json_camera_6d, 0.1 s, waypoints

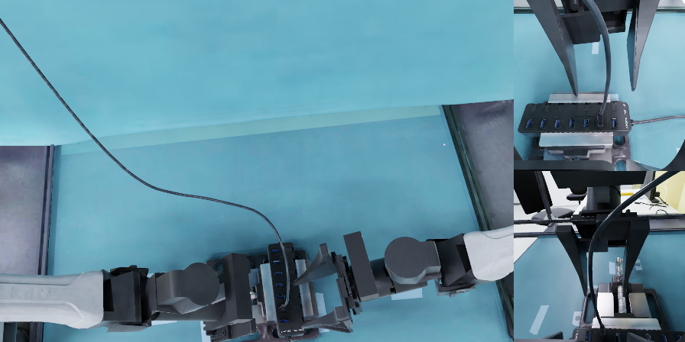R 78 218 837, -95 28 17, -16 -86 49, 68. L -16 232 858, 80 17 57, 11 90 -42, 59. Camera 963, 0 -42 -91
{"right": {"position": [0.078, 0.218, 0.837], "rotation": [-0.278, -0.434, -0.857, -0.164, -0.857, 0.488], "gripper": 0.068}, "left": {"position": [-0.016, 0.232, 0.858], "rotation": [0.586, -0.399, -0.705, 0.105, 0.900, -0.422], "gripper": 0.059}}

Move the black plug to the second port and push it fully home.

{"right": {"position": [0.110, 0.231, 0.836], "rotation": [-0.477, -0.553, -0.683, -0.186, -0.695, 0.694], "gripper": 0.074}, "left": {"position": [0.029, 0.224, 0.851], "rotation": [0.501, -0.413, -0.760, 0.106, 0.901, -0.420], "gripper": 0.059}}
